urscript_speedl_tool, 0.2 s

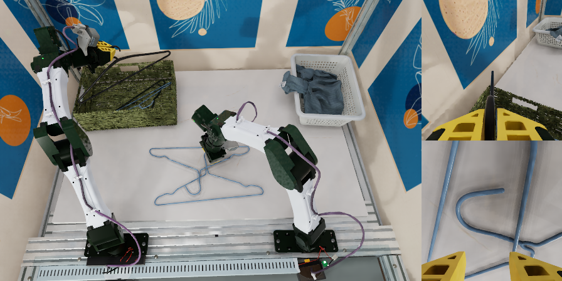R -14 919 473, -19 98 7, 42 15 -90, 32. L -339 649 725, 78 24 58, 57 12 -82, 6. Camera 971, -1 87 50, 100 1 0

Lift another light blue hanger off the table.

speedl(in_tool([0.002, 0.000, 0.000, -0.02, 0.00, 0.00]), a=5) # right
rq_move(170) # right
speedl(in_tool([0.005, -0.001, -0.002, 0.00, 0.01, 0.02]), a=5) # left
rq_move(255) # left
